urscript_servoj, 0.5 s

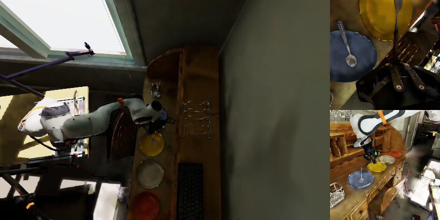R joints -40 46 46 -85 -37 95 -108, 602 -98 155, -34 -11 -93, -80 -49 35, 13. Camera 739 -320 1270, 3 28 -96, 99 -13 0
servoj([-0.6943, 0.8052, 0.8006, -1.4890, -0.6464, 1.6602, -1.8852])
rq_move(217)

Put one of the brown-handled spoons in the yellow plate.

servoj([-0.7094, 0.8148, 0.7406, -1.6224, -0.7613, 1.7619, -1.9504])
rq_move(255)
